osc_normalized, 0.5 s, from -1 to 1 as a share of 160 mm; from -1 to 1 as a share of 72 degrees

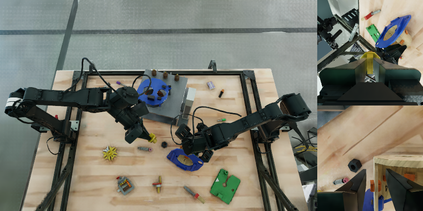R -50 -90 77, 20 43 -88, -55 -69 -46, 24. L -69 66 253, -45 -68 -58, 72 10 -68, 9. Camera -310 19 1023, 43 1 -90, 0 -100 -1

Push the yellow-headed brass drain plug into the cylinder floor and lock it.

[0.008, 0.016, -0.037, 0.000, 0.000, 0.000, 0.43, 0.000, 0.000, 0.000, 0.000, 0.000, 0.000, 1.00]
